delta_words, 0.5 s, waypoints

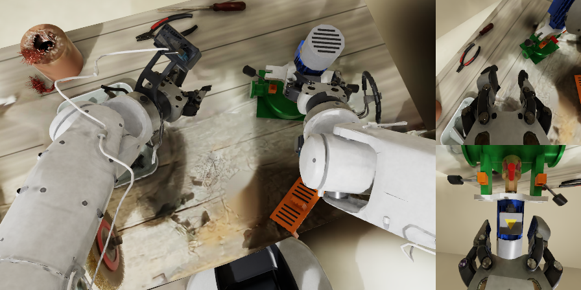R 201 535 258, 8 60 79, -100 5 6, 84. L -21 553 246, 52 57 63, 77 0 -64, 41. Camera 703, 4 98 21, 100 -4 0

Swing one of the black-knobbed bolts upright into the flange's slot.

R right 4 up 42 near 53 tipnear 1 ccw 1 tipleft 5 open 1 L open 1
